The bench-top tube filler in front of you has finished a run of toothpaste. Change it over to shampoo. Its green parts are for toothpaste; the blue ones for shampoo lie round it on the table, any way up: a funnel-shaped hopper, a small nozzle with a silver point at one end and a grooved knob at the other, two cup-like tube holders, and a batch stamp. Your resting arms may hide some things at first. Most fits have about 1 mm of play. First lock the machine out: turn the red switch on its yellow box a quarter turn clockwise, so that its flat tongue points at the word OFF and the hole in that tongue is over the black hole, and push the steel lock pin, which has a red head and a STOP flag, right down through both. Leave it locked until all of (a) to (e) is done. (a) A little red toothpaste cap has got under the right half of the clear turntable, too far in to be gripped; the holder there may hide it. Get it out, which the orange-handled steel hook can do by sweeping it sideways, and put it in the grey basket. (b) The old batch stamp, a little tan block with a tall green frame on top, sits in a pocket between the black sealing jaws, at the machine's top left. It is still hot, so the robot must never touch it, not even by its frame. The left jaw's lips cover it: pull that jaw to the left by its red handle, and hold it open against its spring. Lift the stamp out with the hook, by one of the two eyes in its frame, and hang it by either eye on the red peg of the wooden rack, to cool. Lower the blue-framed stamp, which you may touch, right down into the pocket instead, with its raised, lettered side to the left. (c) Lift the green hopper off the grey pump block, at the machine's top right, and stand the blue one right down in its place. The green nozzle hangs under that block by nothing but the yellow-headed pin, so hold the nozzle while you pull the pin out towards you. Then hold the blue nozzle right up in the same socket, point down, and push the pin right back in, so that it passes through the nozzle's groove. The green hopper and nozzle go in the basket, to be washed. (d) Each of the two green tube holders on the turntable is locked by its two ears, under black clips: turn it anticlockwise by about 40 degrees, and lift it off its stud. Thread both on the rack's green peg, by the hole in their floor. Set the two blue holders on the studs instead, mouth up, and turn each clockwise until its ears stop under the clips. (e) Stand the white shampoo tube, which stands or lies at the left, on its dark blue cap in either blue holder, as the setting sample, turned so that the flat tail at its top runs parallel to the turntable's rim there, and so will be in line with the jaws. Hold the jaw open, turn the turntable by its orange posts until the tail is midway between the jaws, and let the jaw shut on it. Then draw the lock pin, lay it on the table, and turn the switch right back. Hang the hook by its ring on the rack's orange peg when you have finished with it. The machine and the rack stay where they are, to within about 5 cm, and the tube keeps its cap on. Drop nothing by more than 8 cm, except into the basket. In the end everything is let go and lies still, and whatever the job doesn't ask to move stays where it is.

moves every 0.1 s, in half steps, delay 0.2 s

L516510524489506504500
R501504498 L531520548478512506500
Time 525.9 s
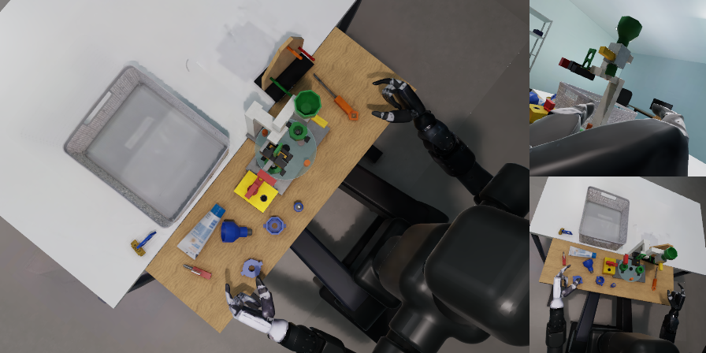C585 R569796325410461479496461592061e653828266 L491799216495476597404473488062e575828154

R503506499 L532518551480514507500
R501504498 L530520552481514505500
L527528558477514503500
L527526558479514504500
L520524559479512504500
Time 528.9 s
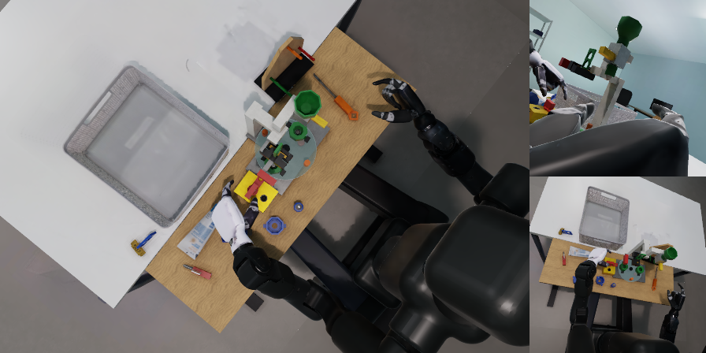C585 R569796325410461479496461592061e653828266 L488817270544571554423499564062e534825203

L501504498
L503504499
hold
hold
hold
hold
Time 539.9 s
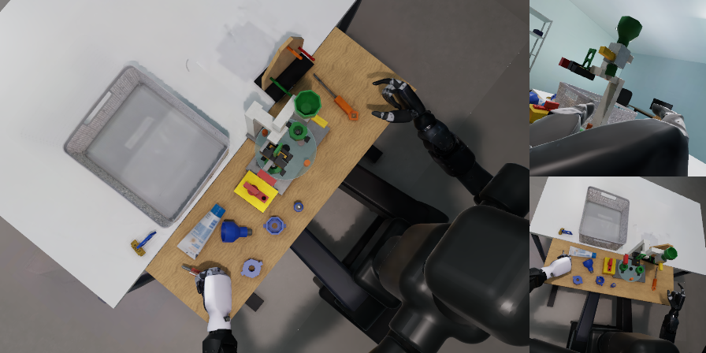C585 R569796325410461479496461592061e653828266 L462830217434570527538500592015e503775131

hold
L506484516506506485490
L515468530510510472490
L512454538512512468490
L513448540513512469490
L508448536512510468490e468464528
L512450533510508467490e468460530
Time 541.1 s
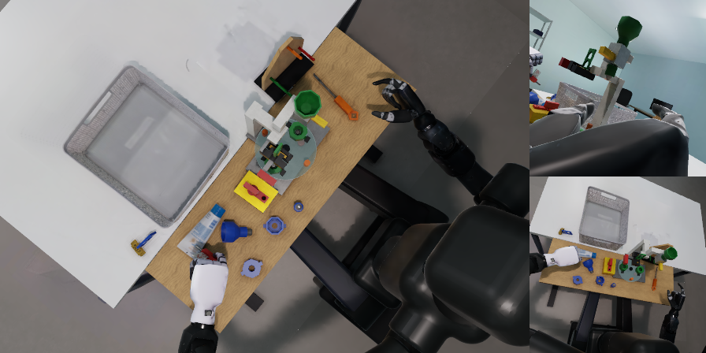C585 R569796325410461479496461592061e653828266 L471811230485587547536461585015e493761141

L515450522506498470490
L518452519507496468490
L519456517505494467490
L520460513505492469490
L523460512506490470490
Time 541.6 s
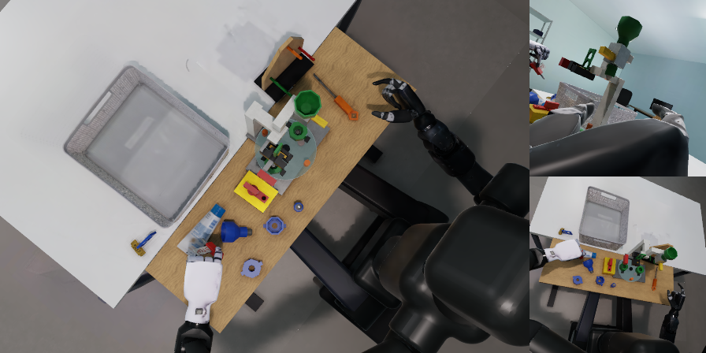C585 R569796325410461479496461592061e653828266 L474800233509584553515446583015e489747147

L525466508506486470490
L525472507506484470490
L525478502506482470490
L530482502505482467490
L532486503503482467490
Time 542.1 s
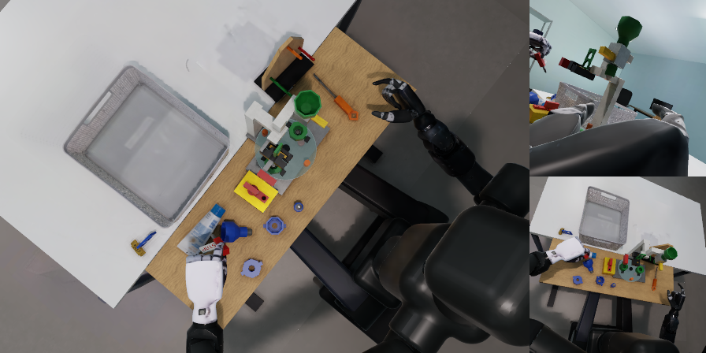C585 R569796325410461479496461592061e653828266 L479791237524575562487439579015e489741148

L533488505503482467490
L535488511503484467490e507510483
L539490517503486467490e506512487
L541492526499486467490
L542500533495486465490
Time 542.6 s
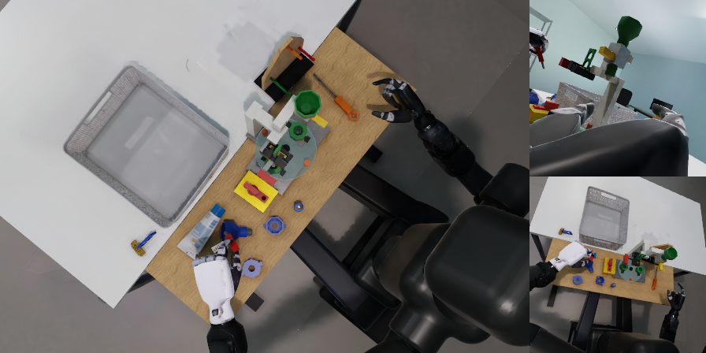C585 R569796325410461479496461592061e653828266 L485787239533564570457445571015e490741146

L546508546490490467490
L547514557487492468490
L544522565483492473490
L543528567481492479490
L535518550488498488490e478514560
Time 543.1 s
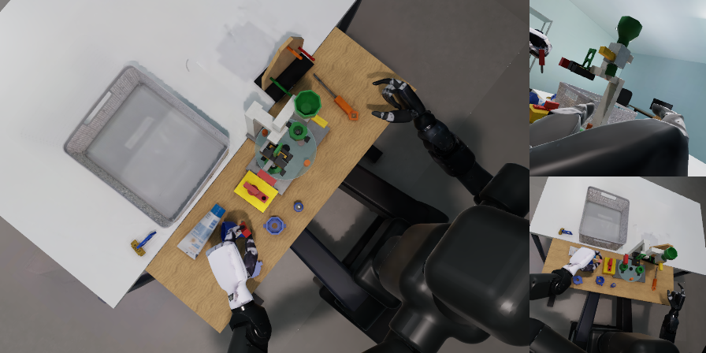C585 R569796325410461479496461592061e653828266 L492791249540561569432469567015e487743153

L533522549487498490490
L524538550480488487490
L527532544484494491490
L527522542488498493490
L517528536485492494490e494482585
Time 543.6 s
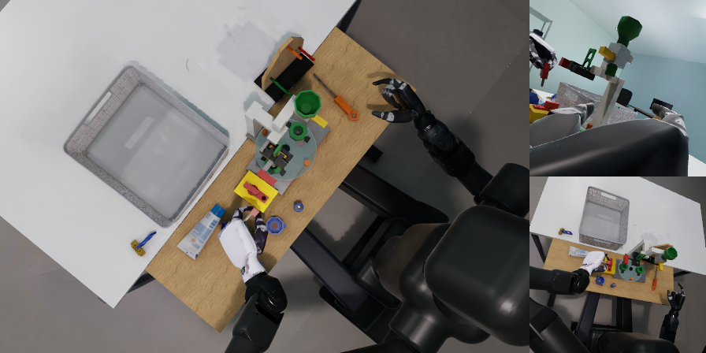C585 R569796325410461479496461592061e653828266 L498799260542566562424488564015e482745169

L518526534486494496490e497476588
L516518529487498499490
L509516519494500499490
L505518509
L503522503497498501490e504488537
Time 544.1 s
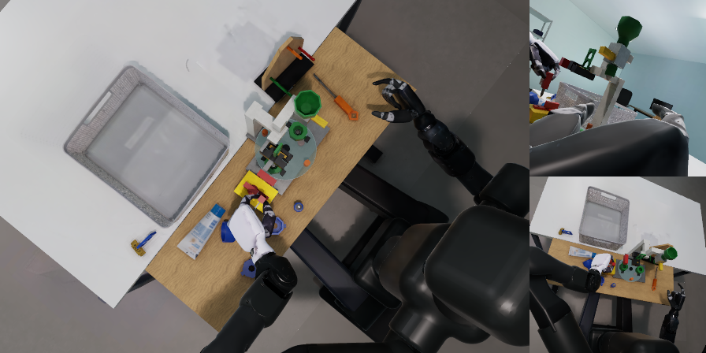C585 R569796325410461479496461592061e653828266 L500804266542570558420499560015e481743184

L502524501e505482539
L505518504496502500490
L503514503
L504516502496500500490
L504514502e503498519
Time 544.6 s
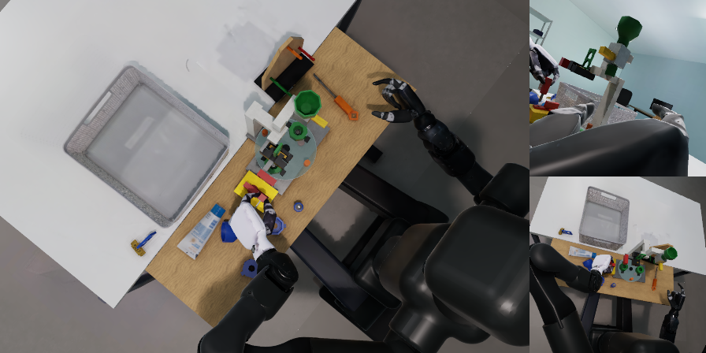C585 R569796325410461479496461592061e653828266 L500808266541571557419500558015e482742190

L502508501e503496514
hold
hold
hold
hold
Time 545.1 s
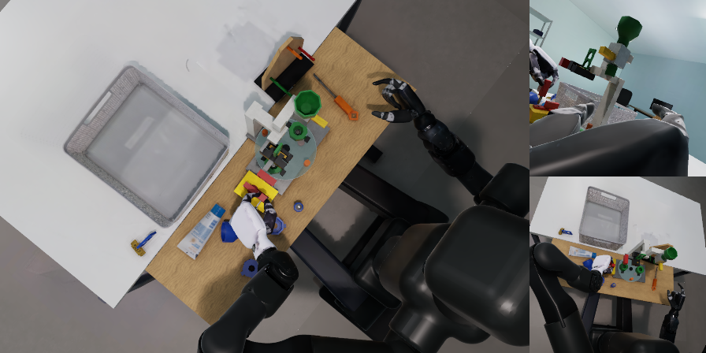C585 R569796325410461479496461592061e653828266 L500810266541572556419501558015e482742192

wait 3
L501502503503498499490
L501502507503496497490
L502510505
L504514502
L503516499e502502512
L503516499e501502513
L503516499
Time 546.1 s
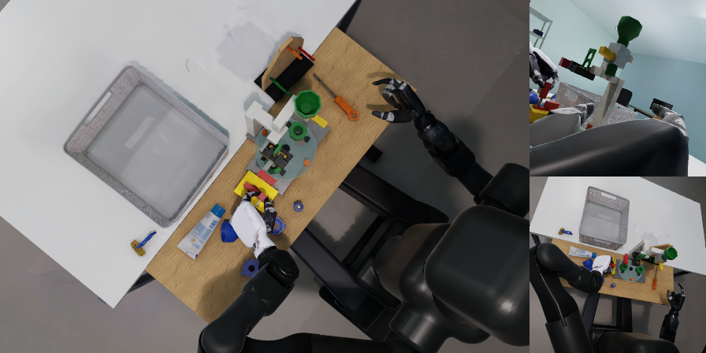C585 R569796325410461479496461592061e653828266 L500812267541570558418501557015e482744193

L500512500
L499508502
hold
hold
hold
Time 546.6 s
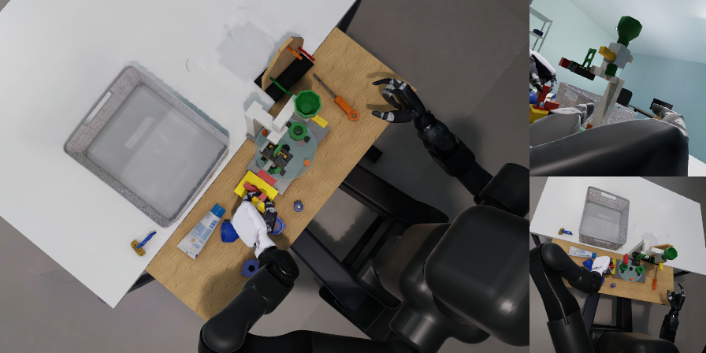C585 R569796325410461479496461592061e653828266 L501814267541571557418501557015e482745195

hold
L500506500
L500512500
L500514500
L500514500
L498516499
L500516500
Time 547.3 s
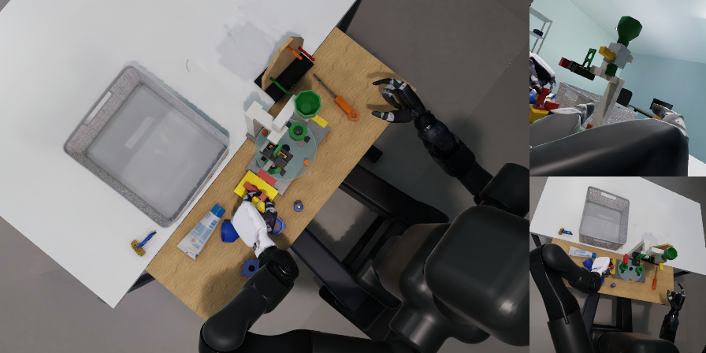C585 R569796325410461479496461592061e653828266 L501816267541571557418501557015e482747195

L500510500
hold
hold
hold
hold
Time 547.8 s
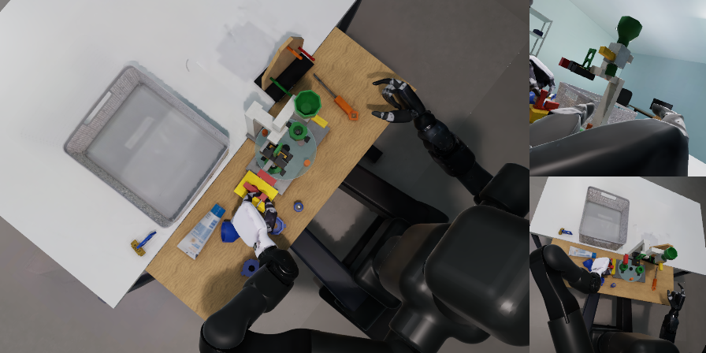C585 R569796325410461479496461592061e653828266 L501818267541571558418501557015e482749195

hold
L498502499498500499527
L498502499498500499527
L498502499499500502516
L505502498
L503500497
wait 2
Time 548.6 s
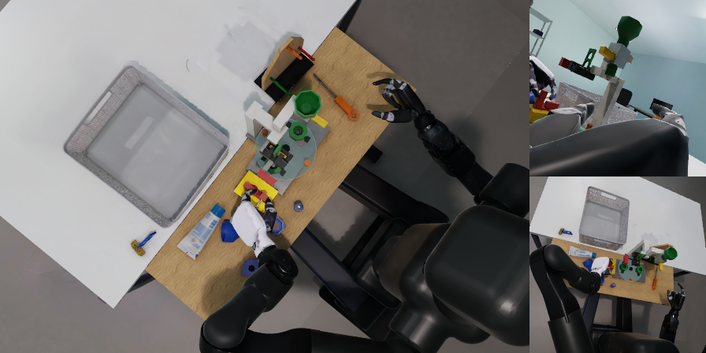C585 R569796325410461479496461592061e653828266 L500818268540571558418500557032e482748195

R488504503515496491479 L496480494
R474508504529492484479 L490460487
R468508508535488480492 L485446485
R468504508537486481500 L482442486
R472504510537486481500 L489462491
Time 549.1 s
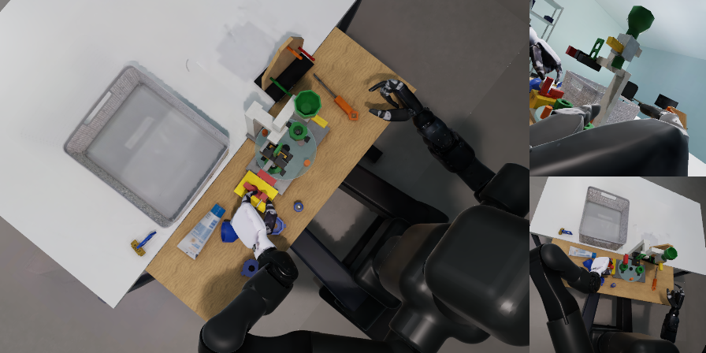C585 R566798325408473471488449585042e653828272 L500813266541571557418501557032e482745193

R474506510537486481500 L493480497
R477508512537486479500 L496494498
R479508513536486478500
R484510513535484480500
R484510511535482480500
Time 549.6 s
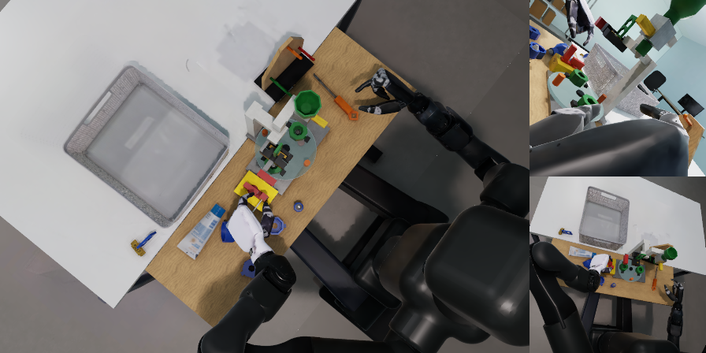C585 R560800327410500457469430564042e654825287 L498808265540571558418500557032e482739190

R487512514535482480500e515460582
R491512516536482483500e523446593
R497514518537482481500
R499516517537482479500 Le501492507
R503516519543480477500 Le503490508
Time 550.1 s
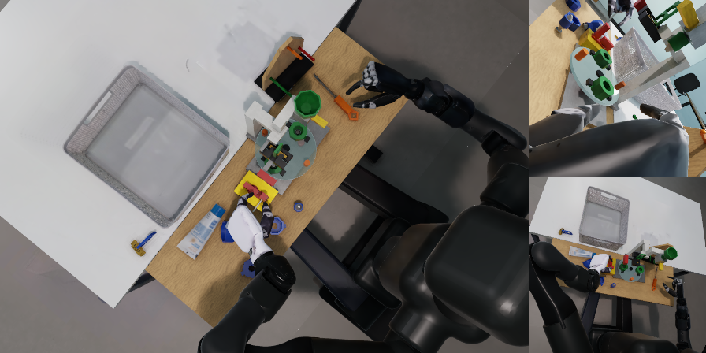C585 R556804328419525447451422538042e657813307 L498808264540571558418500557032e482739190

R506512522542480479500
R504508526544482480500 L503500503
R502506525543484481500
R498504521541484485500
R497510516539486486500e479442539
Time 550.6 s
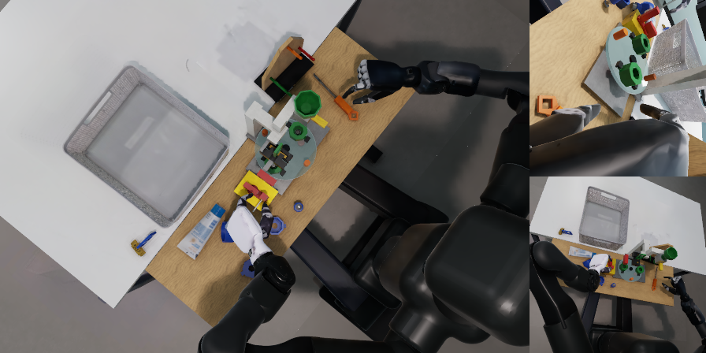C585 R556810329434554448435425504042e659789329 L498808264540571557418500557032e482738190

R494506515540488489500
R491506516542490488500
R491508511540492487500
R491508507538492488500e482458523
R490510502538492488500e479456524
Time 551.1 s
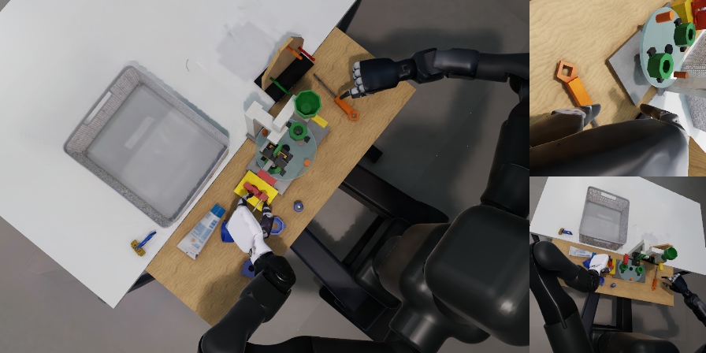C585 R556815332447577465427438473042e655779337 L498808264540571558418500557032e482738191

R489506504540492489500
R489504504540492489500
R493512501539492486500
R494514498536490487500
R493516495534490486500e477480514
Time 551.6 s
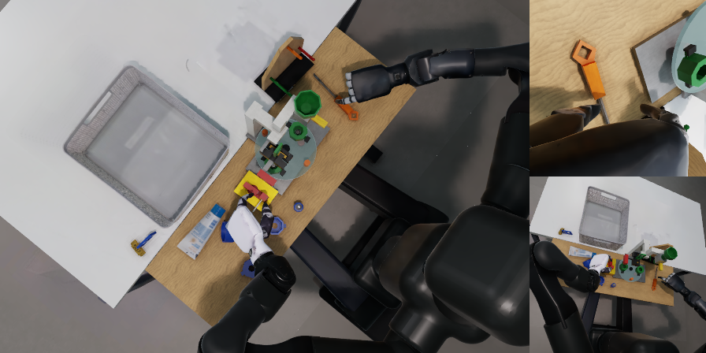C585 R554820332460591491422461451042e651773340 L498808264540571558418500557032e482738191

R498516495532490487500e477478514
R498510495528488490500
R497504501523490492500
R498502499513496495500
R499504497511496496500
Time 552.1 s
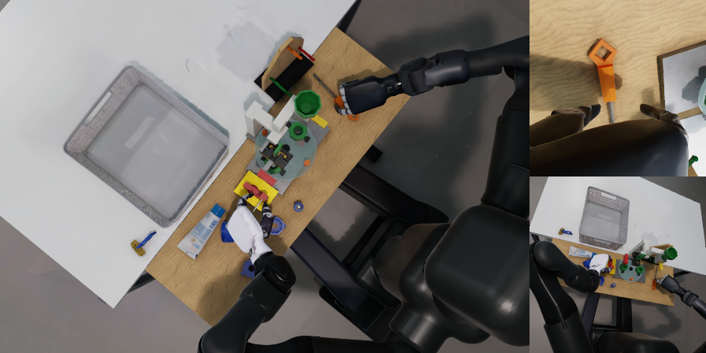C585 R555826331470595512424484437042e647771342 L498808264540571558418500557032e482738191

R502510496516492494500
R503512497517492492500e484488506
R502512494516492494500e483486508
R498502499512494497500
R496496500
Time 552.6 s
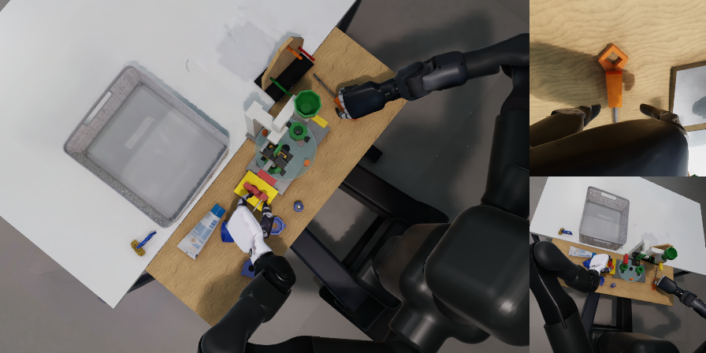C585 R556829330475594522427497432042e645770343 L498808264540571558418500557032e482738191

R496494500
R499498502
hold
hold
hold
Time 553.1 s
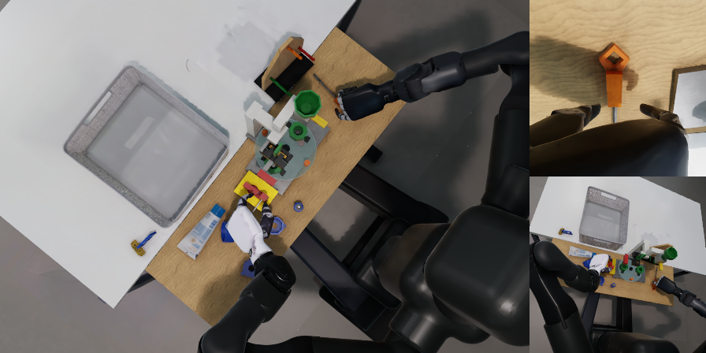C585 R555829331475594524427498431042e643769343 L498808264540571558418500557032e482738191

R498518506
R495536511502502501500
R495548511
R496550505
R497532501
R499514497
R499504497
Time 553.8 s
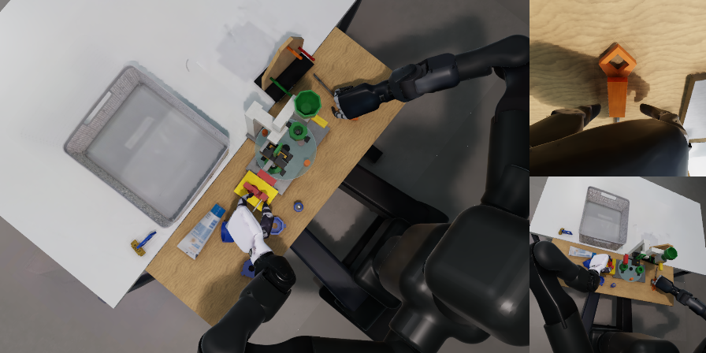C585 R554836333475593525427499431041e642773343 L498808264540571558418500557032e482738191

R500502500497500501460
R500502500497500501460
R500502500500500500487
R501502498500500500487
R500500500500500500487
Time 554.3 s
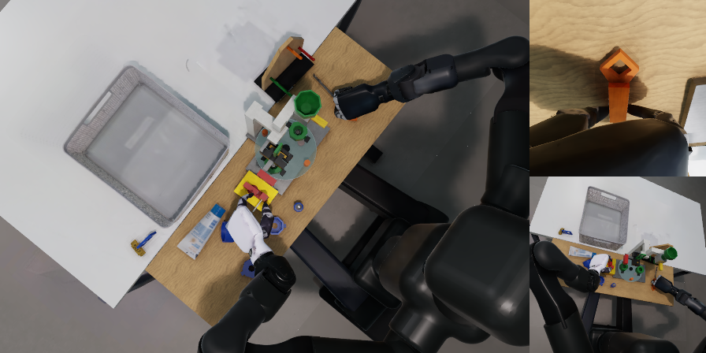C585 R554837333474593525427498431016e642773343 L498808264540571558418500557032e482738191

R500482500
R499466502
R498456504
R495450507e500456511
R498466504e499466508
R497478507
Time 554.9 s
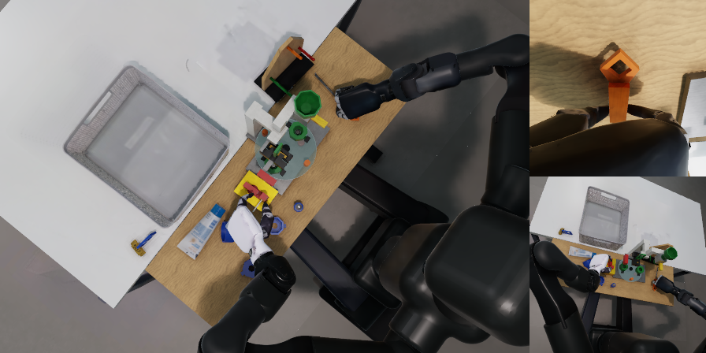C585 R554832332476594523427498432016e642771343 L498808264540571558418500557032e482738191

R496488505
R497492503
R497492501
R497492501
R499496502
hold
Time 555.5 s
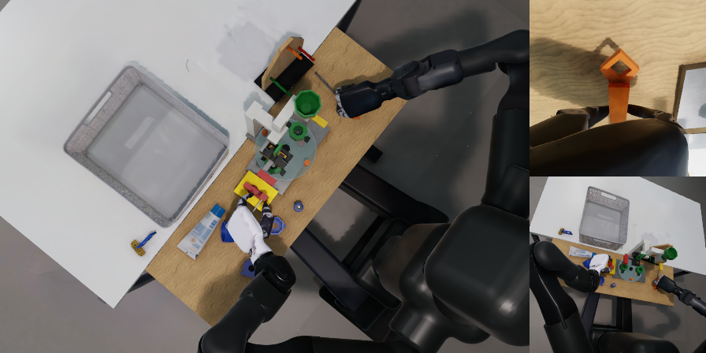C585 R554830333475594524427499431016e642768344 L498808264540571558418500557032e482738191

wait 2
R509494473
R519490445
R525488426497496501490
R530488426497494501490
R531486428
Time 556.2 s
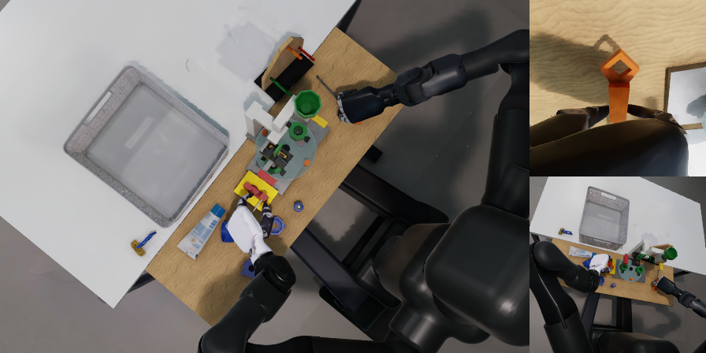C585 R556827325474593525427498432016e643767344 L498808264540571558418500557032e482738191

R529486432497496501490
R526496429
R525506426499496502490
R524512419497494501490
R518520414495494502490e500574476
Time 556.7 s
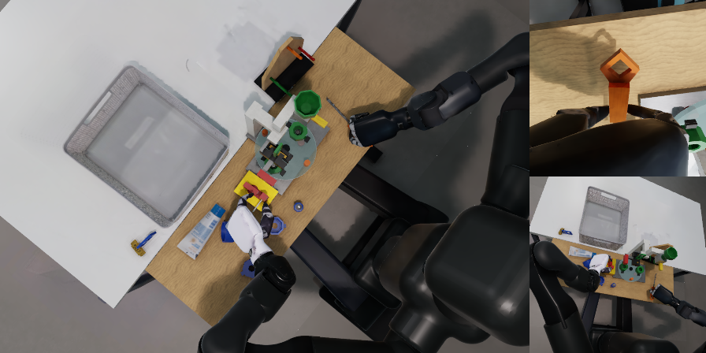C585 R562824310472593525428497430016e646772342 L498808264540571558418500557032e482738191

R511526413e496590470
R511532413496496500490
R502528409496494500490
R494524408496494498490
R487518409496494500490
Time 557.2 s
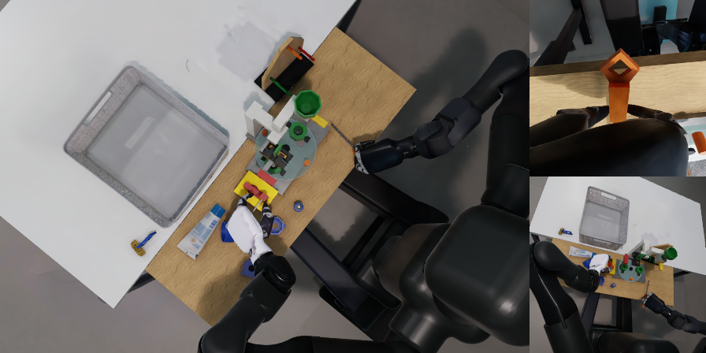C585 R565829294471592527429498429016e643787336 L498808264540571558418500557032e482738191

R476506415496494500490e446590448
R471498426e443578451
R469490436496496505490
R472490449
R477492457
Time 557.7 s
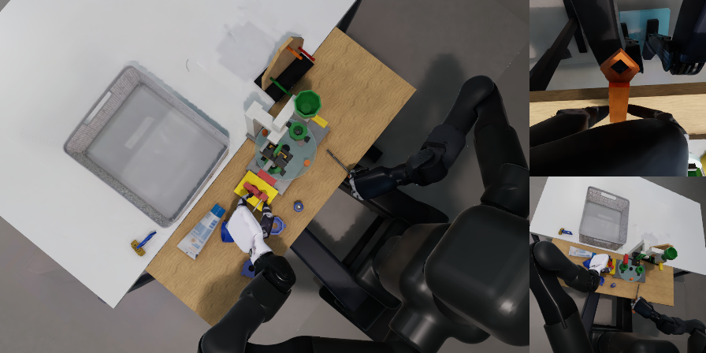C585 R561831278472593526430499429016e633804328 L498808264540571558418500557032e482738191

R486494472
R483496484499498502490
R483502493
R483506493
R483508495
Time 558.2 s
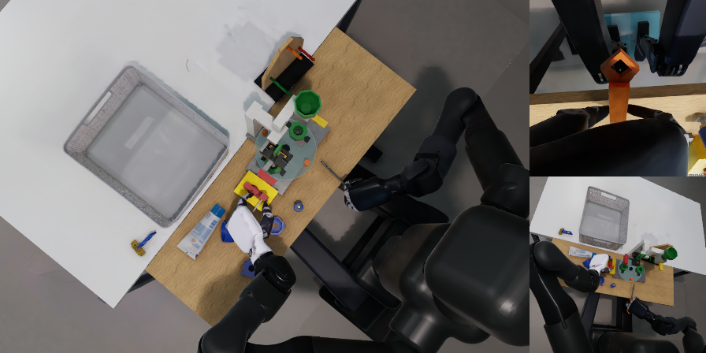C585 R557831273472593524431498428016e626810323 L498808264540571558418500557032e482738191

R483506493
R483506493
R487504494
R493502497
R495500496
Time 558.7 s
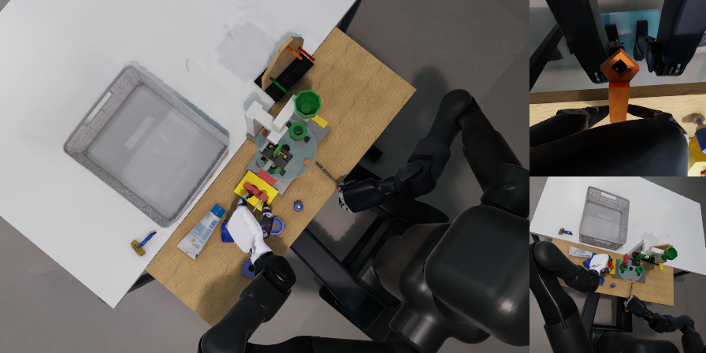C585 R554833272472593525431498428016e624810322 L498808264540571558418500557032e482738191

R497500497
R497500497
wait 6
R484500517499500497490
R470502535
R455498555
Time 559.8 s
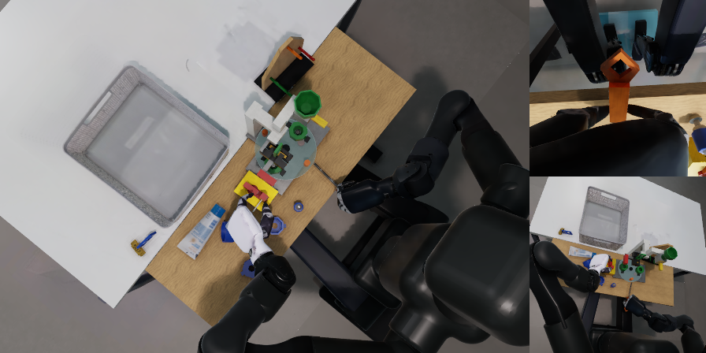C585 R553833271473594522432498427016e622809323 L498808264540571558418500557032e482738191

R451498557
R449496558
R448496560
R474496556
R499498552
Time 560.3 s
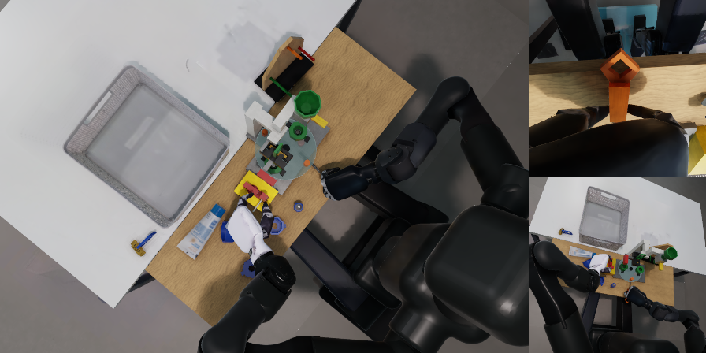C585 R542833282472594522432497427016e620802329 L498808264540571558418500557032e482738191

R523500543
R532502542
R531502539
R530500532
R526500526e537490505
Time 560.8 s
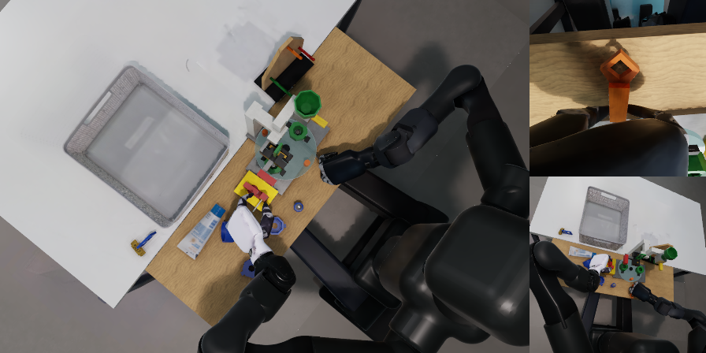C585 R544833292471593524432498427016e624796334 L498808264540571558418500557032e482738191

R517502516e526496500
R514502513
R515500511
R515500515
R516500513
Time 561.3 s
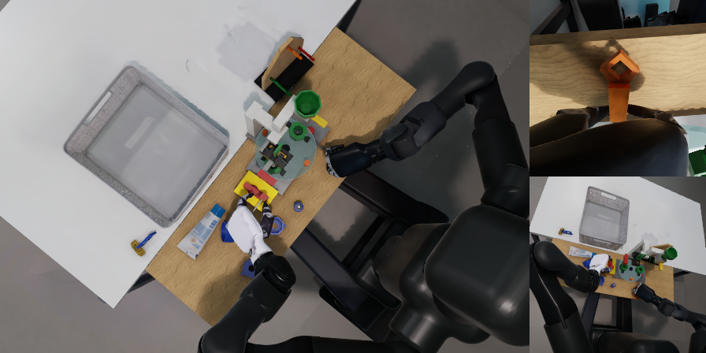C585 R547833295472593524431498427016e630794335 L498808264540571558418500557032e482738191

R516502513
R515502511
R509502508
R505500504
hold
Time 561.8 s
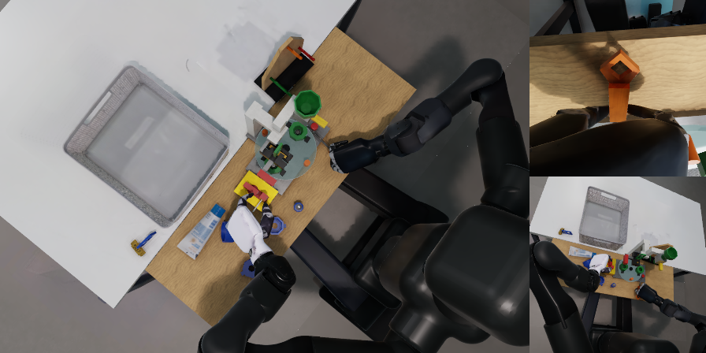C585 R550833298472593525431498427016e633792336 L498808264540571558418500557033e482738191

R504500502
R504500502
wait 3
R519500476 L509488493513496495526
R536500452 L518476488526492490526
R528500455 L515488485518494488513
R531500453 L509494480516490487500
